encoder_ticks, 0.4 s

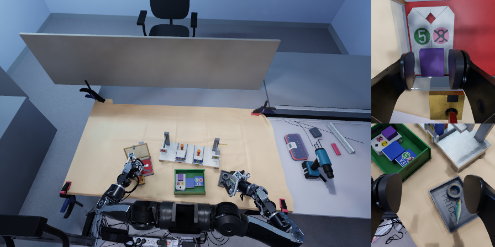R joints -33 69 4 114 51 24 -10, 245 -214 166, 57 63 -52, 74 -67 0, 75. L joints -18 -52 30 91 -53 37 64, 309 318 32, 33 13 -93, 32 -95 -1, 42. Camera -143 1 1255, 55 2 -83, 5 -100 1
1673,2830,2097,3349,2629,2322,1936,75,1843,1462,2388,3078,1440,2469,2771,42

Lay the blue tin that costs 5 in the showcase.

1673,2830,2097,3349,2629,2322,1936,76,1841,1453,2386,3097,1440,2480,2784,42
